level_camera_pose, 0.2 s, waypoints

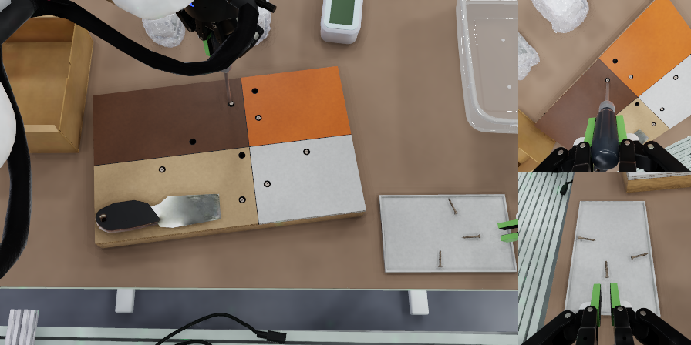R 372 814 190, -72 69 -3, -4 0 100, 14. L -74 646 420, -1 100 0, 84 1 -54, 27. Camera 856, -3 94 34, 100 3 0
R593703297428569497496500600014 L482662355499600500584501446027

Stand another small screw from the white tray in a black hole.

R593704298421561495494500600015 L482662354500600500599500484000
